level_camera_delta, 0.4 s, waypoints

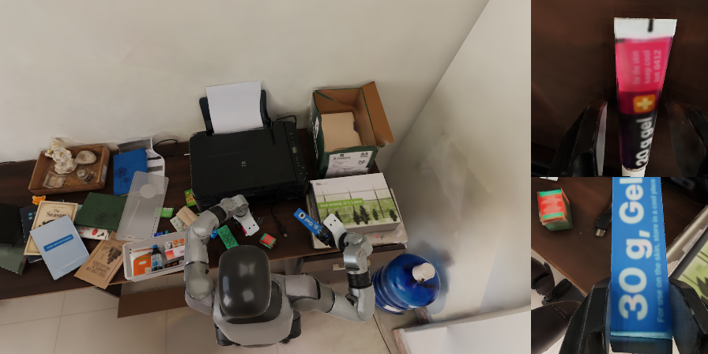R 187 982 381, -51 71 49, 70 1 72, 31. L -92 1114 473, 1 100 -1, -83 0 -56, 36. Camera 1131, 0 85 52, 100 0 0

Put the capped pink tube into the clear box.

R500500500500500500469 L498503499500500500480
